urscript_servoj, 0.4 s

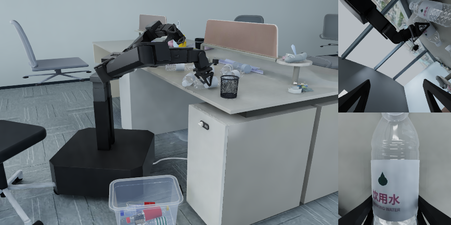R joints -117 40 114 -80 -110 -2 67, 561 -219 774, 30 19 -93, 55 -84 1, 51. L joints -44 -130 74 113 -10 -7 16, 385 49 994, 38 -91 -16, 58 37 -73, 81. Camera 524 -1827 1184, -10 93 -34, 99 11 0
servoj([-2.0373, 0.6966, 1.9892, -1.3930, -1.9261, -0.0355, 1.1656]) # right
rq_move(124) # right
servoj([-0.7742, -2.2635, 1.2829, 1.9766, -0.1737, -0.1238, 0.2739]) # left
rq_move(48) # left

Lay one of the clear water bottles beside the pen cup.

servoj([-2.0379, 0.6967, 1.9894, -1.3970, -1.9268, -0.0479, 1.1648]) # right
rq_move(79) # right
rq_move(44) # left
